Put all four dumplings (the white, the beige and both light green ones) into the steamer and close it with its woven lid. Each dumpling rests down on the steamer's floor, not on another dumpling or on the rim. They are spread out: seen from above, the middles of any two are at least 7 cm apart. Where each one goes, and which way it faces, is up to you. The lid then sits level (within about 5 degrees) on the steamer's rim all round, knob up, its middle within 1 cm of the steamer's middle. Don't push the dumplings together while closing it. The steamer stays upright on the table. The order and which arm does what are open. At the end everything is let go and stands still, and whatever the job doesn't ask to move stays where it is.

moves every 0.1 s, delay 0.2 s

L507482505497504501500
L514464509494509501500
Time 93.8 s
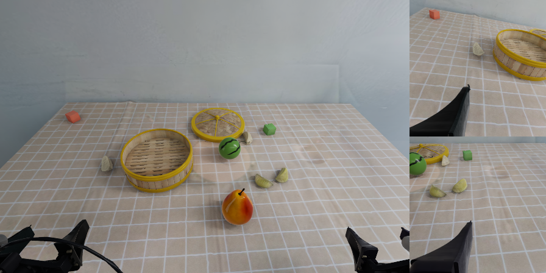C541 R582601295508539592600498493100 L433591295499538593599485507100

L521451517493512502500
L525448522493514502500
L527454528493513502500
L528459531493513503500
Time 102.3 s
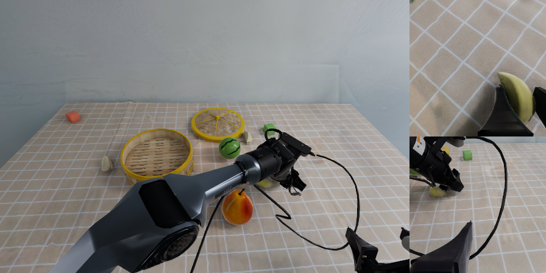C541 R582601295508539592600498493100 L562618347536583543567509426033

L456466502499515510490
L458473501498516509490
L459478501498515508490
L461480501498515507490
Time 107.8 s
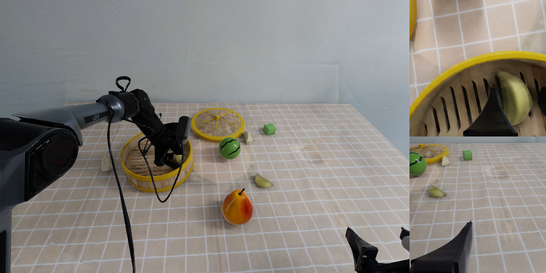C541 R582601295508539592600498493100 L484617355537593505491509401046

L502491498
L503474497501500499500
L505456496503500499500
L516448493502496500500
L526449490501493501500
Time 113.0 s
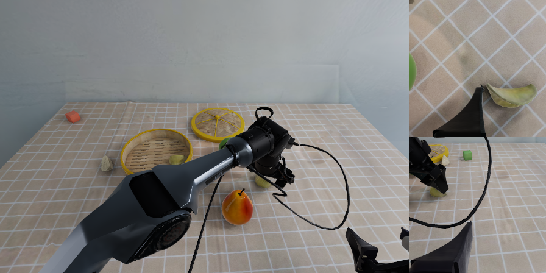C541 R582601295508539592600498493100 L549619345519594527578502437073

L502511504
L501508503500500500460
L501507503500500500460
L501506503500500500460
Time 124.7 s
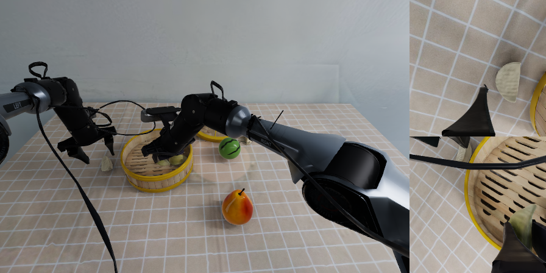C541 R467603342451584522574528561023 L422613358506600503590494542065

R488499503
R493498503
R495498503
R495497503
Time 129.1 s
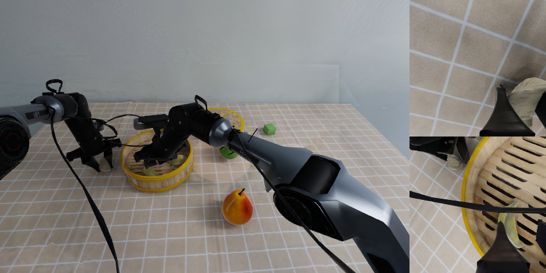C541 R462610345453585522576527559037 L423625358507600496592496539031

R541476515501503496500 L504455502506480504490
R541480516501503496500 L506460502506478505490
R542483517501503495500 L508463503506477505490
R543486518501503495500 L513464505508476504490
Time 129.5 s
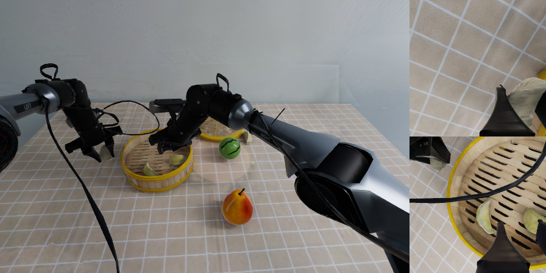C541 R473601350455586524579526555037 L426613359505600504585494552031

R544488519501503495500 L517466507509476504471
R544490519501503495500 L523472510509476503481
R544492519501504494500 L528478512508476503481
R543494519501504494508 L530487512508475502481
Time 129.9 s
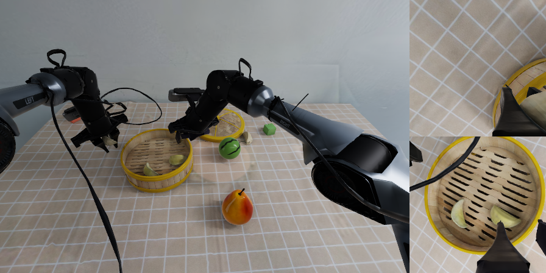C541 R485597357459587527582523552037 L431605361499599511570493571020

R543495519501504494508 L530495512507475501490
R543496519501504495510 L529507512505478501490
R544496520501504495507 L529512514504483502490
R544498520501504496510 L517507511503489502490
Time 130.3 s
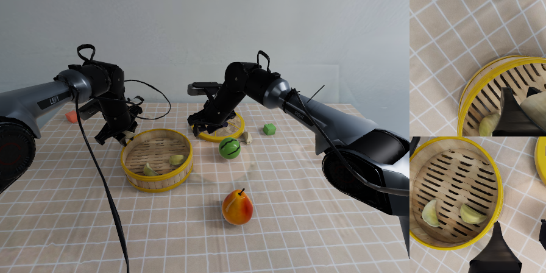C541 R498597364465589529586518548046 L442603364493598517549489586020

R543500520501504496507 L506500507503494502490
R542503520501504496508 L497494505503497501490
R541506519501503495505 L494492504503498501490
R541511519500503495506 L494492504
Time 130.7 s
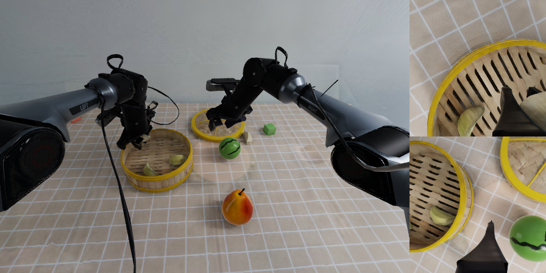C541 R511597371469590532589515544057 L449607365490598517540489591020

R541515519499503494500 L494493503
R540519518499503495500 L495493503
R539521517498503495500 L496494502
R535522516498503495500 L497494502
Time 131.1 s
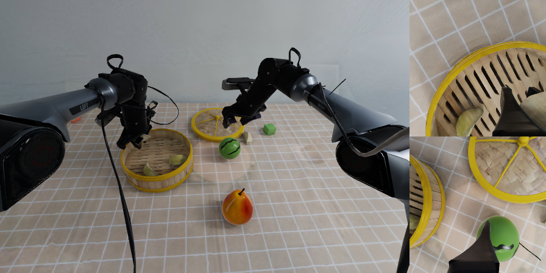C541 R524600378474590534591511540064 L449607366490598517539488591020

R529520514499502496500 L499496501
R524518510499502496500
R516510506
R513509506
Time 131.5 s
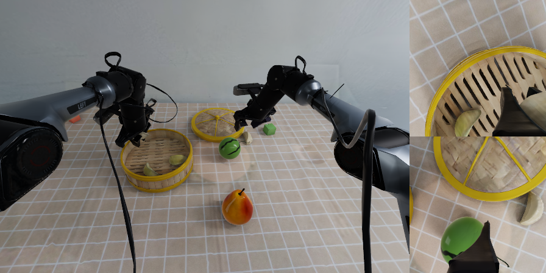C541 R534608383479592533592508537064 L448605367489598519539487591020

R511509507
R511510507500501499500
R511510505
R510508505500502499500
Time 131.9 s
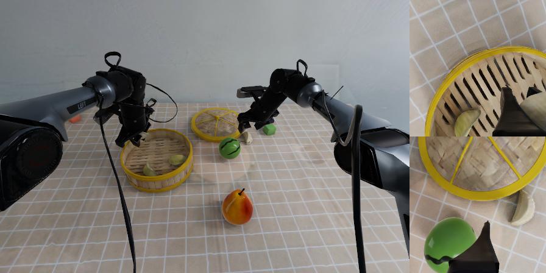C541 R537611384480593532593507537064 L448605367489598519539486591020

R509506505
R508506505
R509508504
R507508503
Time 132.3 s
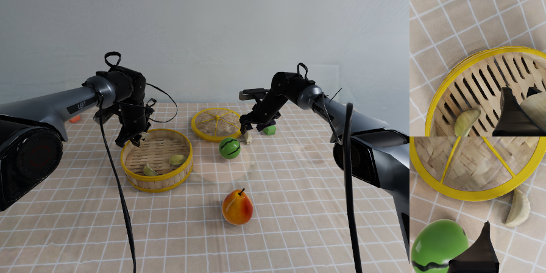C541 R539613385481593532593507535064 L448605367489598519539486591020

R506506502
R504504501
R503502501
R503502501
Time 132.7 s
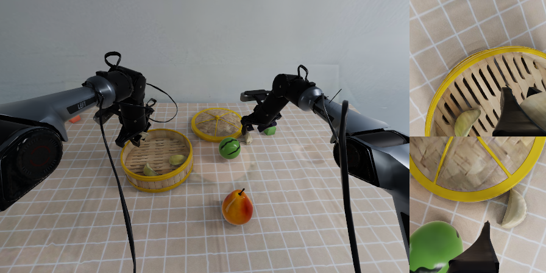C541 R541614386481593533593507535064 L448605367489598519539486591020

R503502501
R503502501
R502501500
hold
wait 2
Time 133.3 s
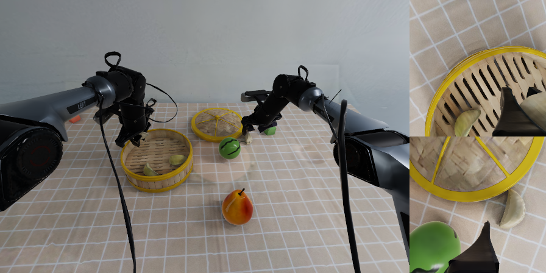C541 R541615386482593533594506535064 L448605367489598519539486591020

hold
R500507504500501500489 L499509501497500501490
R500514509500502500489 L498517502495500501490
R499520512500502500493 L497525502494500501490
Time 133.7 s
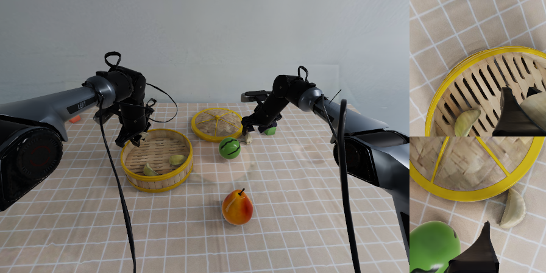C541 R541615386482593532594506535062 L448605367489598519539486591020

R499522512 L496531501493500501490
R499518510 L497527500494500501490
R498513509 L499523500496501500490
R498507507 L500517500
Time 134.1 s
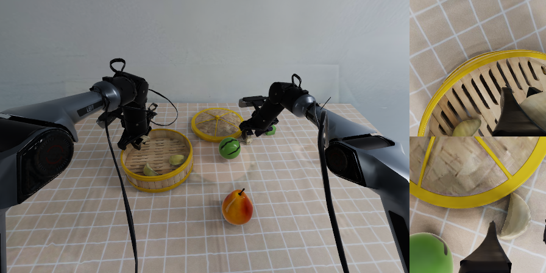C541 R541622389482593532594506535053 L447611368488598515538491592020

R499504506 L500514500
R499502504501501500460 L500512500499501500516
R499501504501501500460 L500512499499501500516
R499500503501501501462 L500511499499501500513
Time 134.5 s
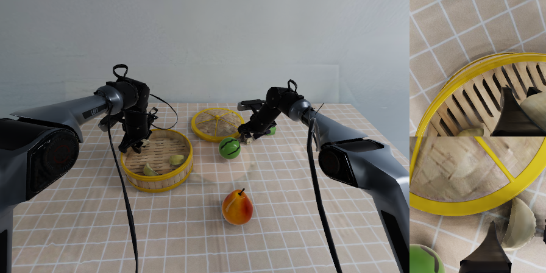C541 R541626390482593532594506534046 L447614368488598513538493592021

R499500502500501501467 L500510499
R499499501501501501467 L500505498
R499499501500501500467 L500501497
R499495500 L499487492
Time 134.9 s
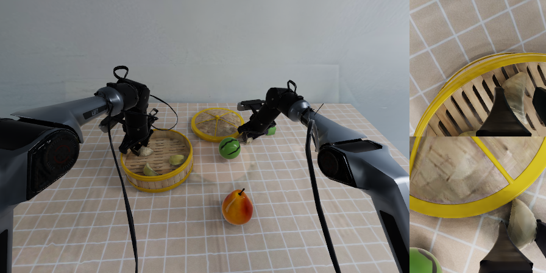C541 R541626391482593532594506534034 L447615368488598513538492592034

R500491499 L498474487500501500500
R500490497 L497471486
R498473493501501500490 L492469477501505499500
R496455490 L488470468501508498500
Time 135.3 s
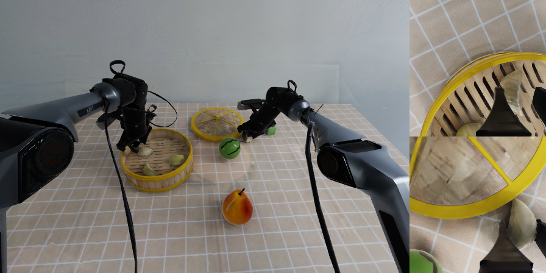C541 R540626391482593533594506534034 L447610367488598515538490592034

R490447487503503501490 L486477466501509498500
R484447486505504501490 L487483471503509497500
R481458487505503501490 L491490479503508497500
R474465487505503502490 L491493478504507497500
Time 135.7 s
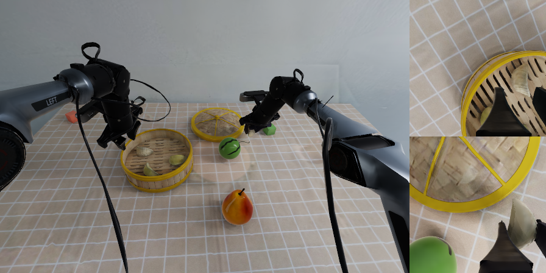C541 R540615390483592535595506531034 L442598358489598518545489589034

R469469488506503502490 L489494475504507497500
R474475491505503502490 L491496480504506498500
R470478491506502503490 L489497478505506498500
R466479490507502503490 L487497474505507498500
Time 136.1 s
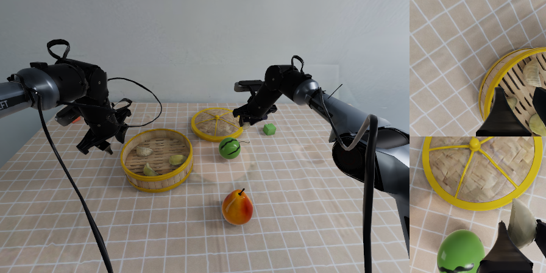C541 R532605386483590540596505528034 L438594350493597522551484585034

R461482490507502504490 L484498469506507498500
R457483490508502504490 L483499467507507498500
R455486489508501505490 L484501467507507499500
R456488490508501505490 L484503468508506499500
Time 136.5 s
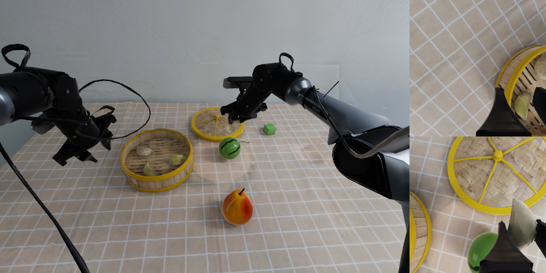C541 R522600383482587546596506526034 L432592340496596528556479580034

R456490490508502505490 L484505468506503499500
R457492491508502506490 L483507468505501499500
R456494491508502507490 L490506479503500499500
R456495491508501507490 L497505491
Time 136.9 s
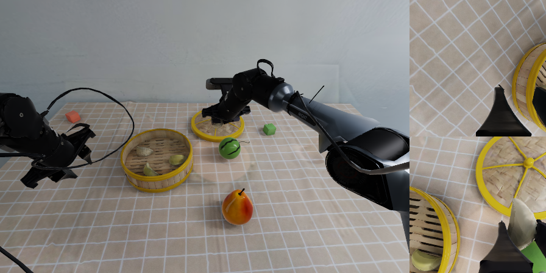C541 R508599380479583552597509525034 L426592329497594535559473576034

R456496491508501507490 L501503500
R456500491507501507490 L502503502
R456505491506501507490 L502503501
R457509490506501507490 L503503501
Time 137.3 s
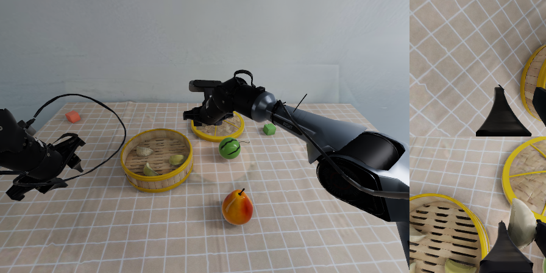C541 R494598378474576560596514524034 L424593325497593537559472576034

R470505494504501505490 L502502501
R473504494504500505490 L501502500
R473503494503499504490
R474502495504500505490
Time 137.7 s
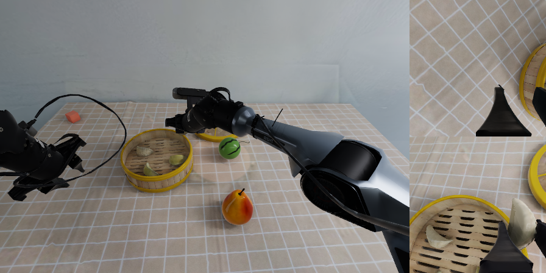C541 R481602375471571564595519523034 L424593325498593537559471575034

R480500496503500503490
R481499495502499502490
R483498496502498502490
R485498496502498501490
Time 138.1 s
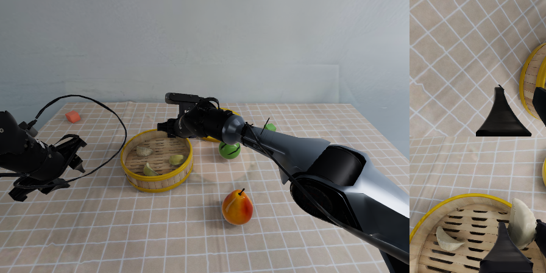C541 R475604374469569565595522522034 L424593325498593537559471575034

R486499496
R486499496501498501490
R487499496
R489499496
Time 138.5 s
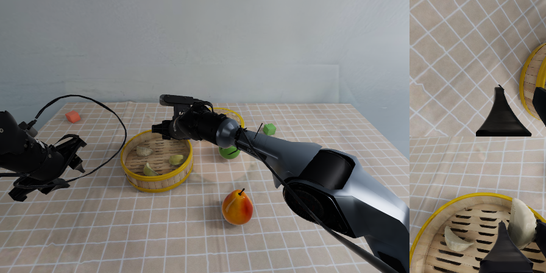C541 R472604373467568566594522524034 L424593325498593537559471575034

R489500495501499501490
R492500495
R494500496
R496499497
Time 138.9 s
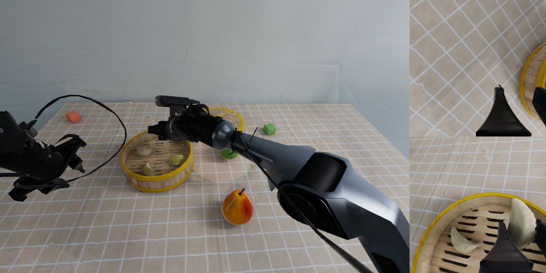C541 R469605373466567566594523526034 L424593325498593537559471575034

R497499498
R497498498
R496498497
R497499498
R498499498
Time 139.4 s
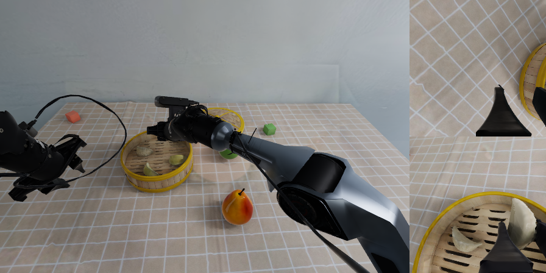C541 R468605372466567566594523525034 L424593325498593537559471575034

hold
hold
hold
hold
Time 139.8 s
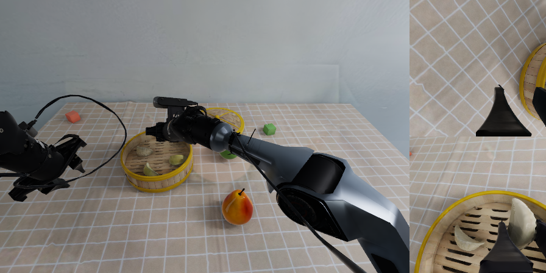C541 R468605372465567566594523526034 L424593325498593537559471575034

hold
R497507503
R495515507
R493521509
R493526510
R495522509
R497517508
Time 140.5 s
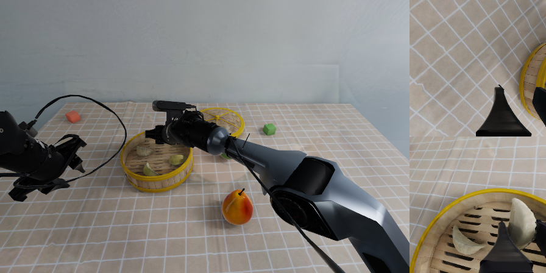C541 R466610373465567566594523526034 L424593325498593537559471575034

R498511506
R499507506
R499504505500500500516
R500502504500500500516
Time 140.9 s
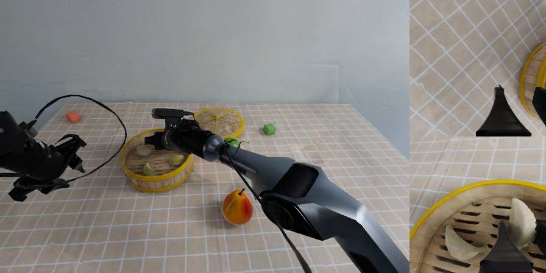C541 R464616374465567565594523527034 L424593325498593537559471575034

R501502503500500500513
R503503502
R503500500
R504496499
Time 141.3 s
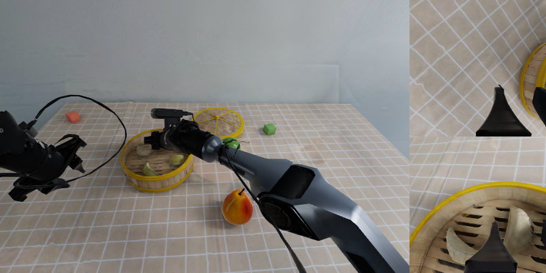C541 R464616375464566566593523527048 L424593325498593537559471575034

R511479495
R517460492
R527450499502500500500
R534449509504500499500
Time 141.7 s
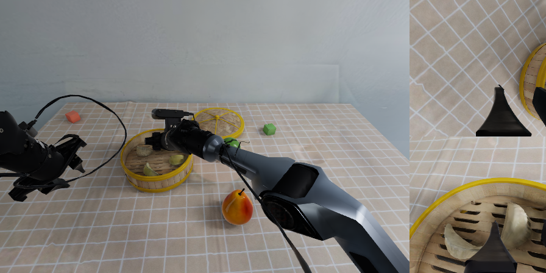C541 R465614373465568565594522527048 L424593325498593537559471575034

R539462517505500498500
R540474521505499497500
R538482522505499497500
R536485524505499498500
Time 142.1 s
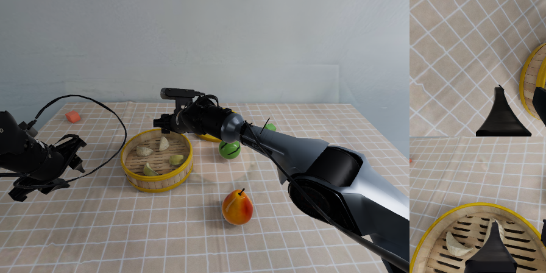C541 R475599376465564568594520529048 L424593325498593537559471575034

R536488525506499498500
R536490526507499498500
R536494526507499498500
R536497526507499498500
